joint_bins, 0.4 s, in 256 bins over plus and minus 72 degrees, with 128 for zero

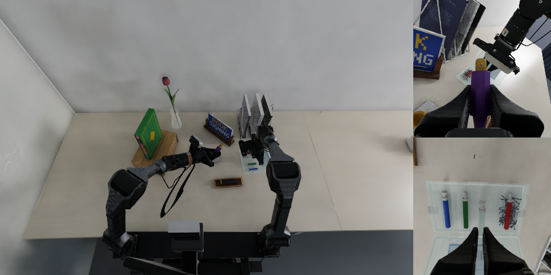R joints 1 119 -84 2 59 -97, 403 -289 56, 1 -1 -100, 99 12 1, 7. L joints -34 115 -62 55 -42 -63, 364 -87 163, 35 -88 -30, -77 -46 45, 22. Camera -100 -24 1043, 53 -2 -85, -2 -100 1

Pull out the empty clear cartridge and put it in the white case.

128 131 128 128 125 128 0 128 128 128 128 128 128 0
